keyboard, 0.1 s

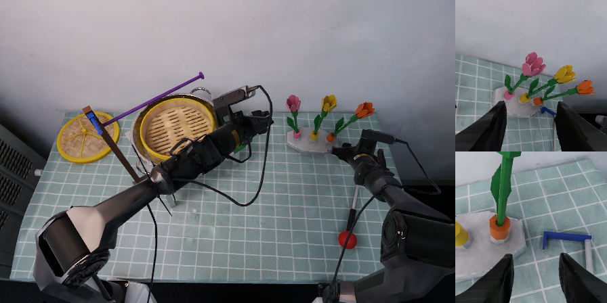R 390 741 436, 20 66 72, 96 1 -28, 35. L 75 541 408, 56 43 71, 74 -65 -19, 39. Camera 849, 0 87 50, 100 0 0

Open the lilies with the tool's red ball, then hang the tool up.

R> d8 f2 s9 k2 e1 j1
